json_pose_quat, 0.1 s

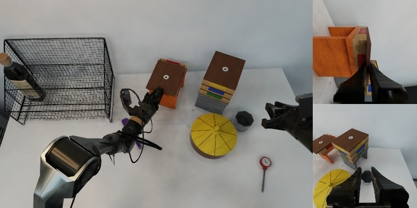R 313 -338 248, 84 9 -53, 11 -99 0, 21. L 454 -19 137, 82 -57 0, 0 0 100, 6. Camera 25 15 792, 50 -3 -87, -5 -100 0
{"right": {"position": [0.313, -0.338, 0.248], "rotation": [0.026, -0.873, -0.050, -0.484], "gripper": 0.021}, "left": {"position": [0.454, -0.019, 0.137], "rotation": [0.626, 0.626, 0.329, 0.330], "gripper": 0.006}}

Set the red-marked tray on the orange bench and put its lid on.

{"left": {"rotation": [0.626, 0.625, 0.328, 0.330], "gripper": 0.000}}
